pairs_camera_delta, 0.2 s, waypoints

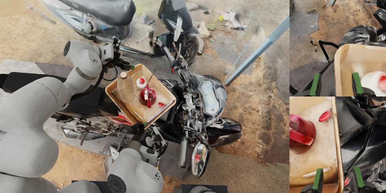R 12 148 859, 28 -35 89, 54 83 15, 45. L -80 -165 992, 68 8 73, 59 52 -62, 45. Camera 1910, -2 -40 -92

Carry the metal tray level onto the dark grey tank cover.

R: position x=+6 y=+3 z=-34 rotation rx=+1.9 ry=+0.3 rz=-1.8 grip=-1 | L: position x=-15 y=-9 z=-29 rotation rx=-1.2 ry=+0.0 rz=+0.1 grip=+1
